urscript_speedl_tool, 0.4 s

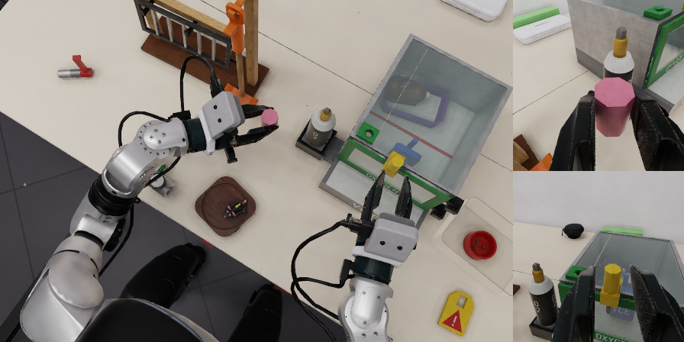R 183 622 135, 29 1 96, 96 -4 -29, 27. L 19 697 250, 92 25 30, 30 3 -95, 25. Camera 849, 0 97 24, 100 0 0

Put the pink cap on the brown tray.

speedl(in_tool([0.000, 0.000, 0.000, 0.00, 0.00, 0.00]), a=5) # right
rq_move(168) # right
speedl(in_tool([-0.095, 0.054, -0.093, -0.03, -0.02, 0.02]), a=5) # left
rq_move(255) # left
